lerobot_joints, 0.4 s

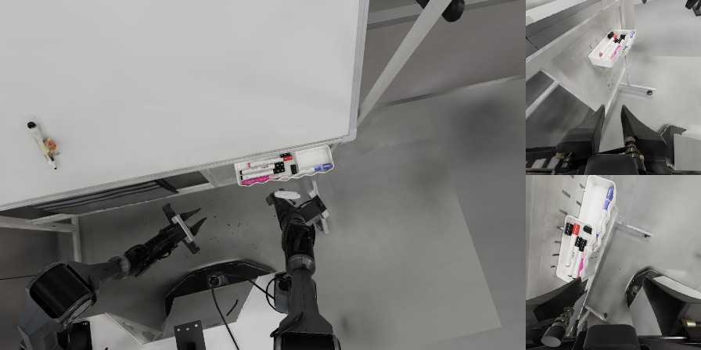R joints -15 71 -17 11 20 44, 200 -335 -81, 35 -4 -94, -88 -36 -31, 99. L joints -53 129 -42 8 -51 14, 252 -79 -151, 42 -73 -54, -91 -34 -24, 25. Camera 115 -257 831, 22 -4 -98, -23 -97 -1
{"right_j1.pos": -15.3, "right_j2.pos": 70.6, "right_j3.pos": -16.7, "right_j4.pos": 10.8, "right_j5.pos": 20.3, "right_j6.pos": 43.7, "right_grip.pos": 100, "left_j1.pos": -53.2, "left_j2.pos": 129.3, "left_j3.pos": -42.3, "left_j4.pos": 7.7, "left_j5.pos": -50.5, "left_j6.pos": 14.4, "left_grip.pos": 25}

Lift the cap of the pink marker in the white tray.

{"right_j1.pos": -19.1, "right_j2.pos": 91.3, "right_j3.pos": -32.0, "right_j4.pos": 15.0, "right_j5.pos": 29.5, "right_j6.pos": 50.7, "right_grip.pos": 100, "left_j1.pos": -56.3, "left_j2.pos": 140.5, "left_j3.pos": -66.5, "left_j4.pos": 10.7, "left_j5.pos": -53.8, "left_j6.pos": 15.7, "left_grip.pos": 25}
